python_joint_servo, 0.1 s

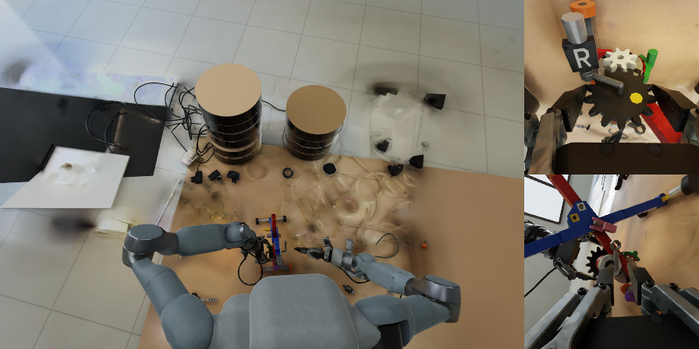R joints -50 36 -45 73 93 -1 -48, 287 -114 137, 31 90 -30, 27 -38 -88, 19. L joints 2 -52 85 -94 134 -24 -18, 281 12 113, -12 -47 -87, 99 2 -15, 76. Camera 66 52 1517, 40 -2 -92, -5 -100 0
right.servo_j([-0.869, 0.634, -0.785, 1.278, 1.621, -0.012, -0.843])
right.gripper.move(0.019)
left.servo_j([0.039, -0.904, 1.487, -1.644, 2.341, -0.416, -0.311])
left.gripper.move(0.076)

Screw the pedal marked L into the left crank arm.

right.servo_j([-0.897, 0.579, -0.791, 1.312, 1.572, 0.063, -0.832])
right.gripper.move(0.034)
left.gripper.move(0.035)
